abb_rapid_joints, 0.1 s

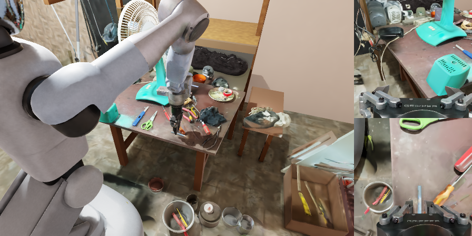R joints 53 71 -128 90 63 -16 -31, 470 -199 19, -1 0 -100, 99 12 -1, 22. L joints 111 -78 -73 -136 -18 32 39, 300 336 138, 79 -20 -58, -26 -96 -2, 103. Camera -199 -592 766, 66 38 -65, 50 -86 0
T_ROB_R: MoveAbsJ [53.5,70.8,-128.3,89.7,63.1,-16.5,-30.9], vmax, fine, tool0;
T_ROB_R: g_MoveTo 21.6;
T_ROB_L: MoveAbsJ [111.3,-77.6,-72.8,-135.9,-17.5,32.2,39.5], vmax, fine, tool0;
T_ROB_L: g_MoveTo 103.4;

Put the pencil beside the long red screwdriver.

T_ROB_R: MoveAbsJ [52.0,69.9,-126.8,89.0,61.7,-17.3,-30.9], vmax, fine, tool0;
T_ROB_R: g_MoveTo 18.6;
